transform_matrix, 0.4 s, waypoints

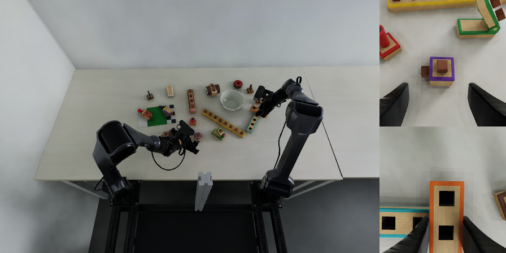R 429 -345 31, 10 29 -95, 88 -47 -5, 31. L 249 15 53, 49 -49 -72, -70 -71 0, 62. Camera -170 16 934, 48 1 -88, 2 -100 0
right matrix: 0.464 0.880 0.101 0.429 0.831 -0.472 0.295 -0.345 0.307 -0.053 -0.950 0.031; gripper: 0.031
left matrix: 0.515 -0.701 0.493 0.249 -0.504 -0.713 -0.488 0.015 0.694 0.003 -0.720 0.053; gripper: 0.062

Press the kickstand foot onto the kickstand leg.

right matrix: 0.469 0.879 0.078 0.412 0.857 -0.475 0.201 -0.341 0.214 -0.028 -0.976 0.005; gripper: 0.000
left matrix: 0.517 -0.694 0.501 0.249 -0.499 -0.720 -0.482 0.015 0.695 -0.001 -0.719 0.053
